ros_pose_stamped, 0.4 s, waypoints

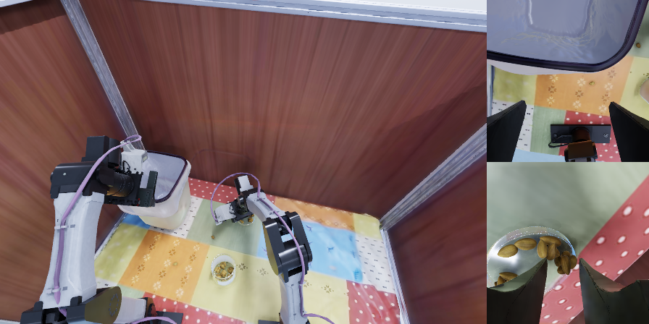R 429 -42 23, 21 32 -93, 81 47 34, 33. L 273 270 312, 49 -1 -87, -2 -100 0, 87. Camera -45 -56 871, 67 2 -74, 7 -100 3
right_pose: {position: {x: 0.4288, y: -0.0419, z: 0.0228}, orientation: {x: 0.478, y: 0.857, z: 0.192, w: 0.013}}
right_gripper: {position: 0.0327}
left_pose: {position: {x: 0.2727, y: 0.2697, z: 0.3124}, orientation: {x: 0.967, y: -0.007, z: 0.253, w: 0.004}}
left_gripper: {position: 0.0870}

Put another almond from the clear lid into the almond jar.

right_pose: {position: {x: 0.4318, y: -0.0414, z: 0.0248}, orientation: {x: 0.481, y: 0.856, z: 0.190, w: 0.029}}
right_gripper: {position: 0.0321}
left_pose: {position: {x: 0.2728, y: 0.2697, z: 0.3125}, orientation: {x: 0.967, y: -0.007, z: 0.253, w: 0.004}}
